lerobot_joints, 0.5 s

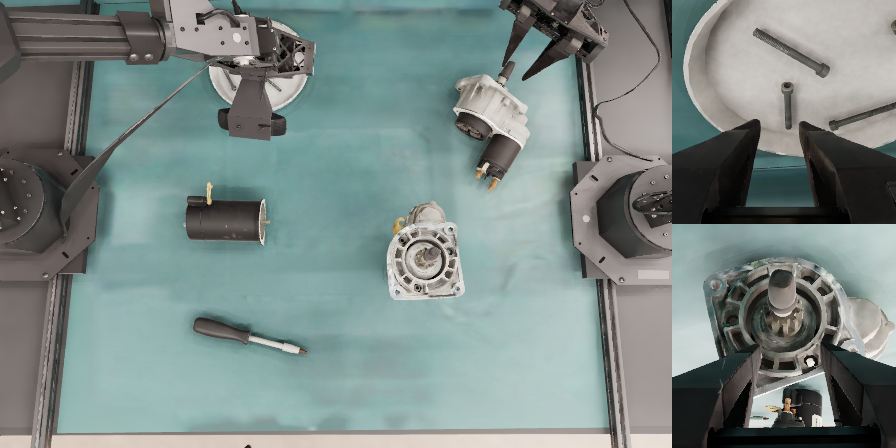R joints -68 5 31 31 72 37, 222 -272 94, -40 35 -85, -52 -85 -10, 31. L joints 25 16 18 27 47 103, 242 105 58, 37 -4 -93, 9 100 0, 20. Camera -164 13 799, 19 -2 -98, 1 -100 2
{"right_j1.pos": -68.1, "right_j2.pos": 5.5, "right_j3.pos": 31.1, "right_j4.pos": 31.3, "right_j5.pos": 71.6, "right_j6.pos": 37.1, "right_grip.pos": 45, "left_j1.pos": 24.9, "left_j2.pos": 15.7, "left_j3.pos": 18.3, "left_j4.pos": 26.6, "left_j5.pos": 47.1, "left_j6.pos": 103.3, "left_grip.pos": 29}

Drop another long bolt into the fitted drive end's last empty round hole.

{"right_j1.pos": -68.1, "right_j2.pos": 5.5, "right_j3.pos": 31.1, "right_j4.pos": 31.3, "right_j5.pos": 71.6, "right_j6.pos": 37.1, "right_grip.pos": 44, "left_j1.pos": 25.1, "left_j2.pos": 16.0, "left_j3.pos": 18.7, "left_j4.pos": 26.8, "left_j5.pos": 46.8, "left_j6.pos": 103.0, "left_grip.pos": 27}
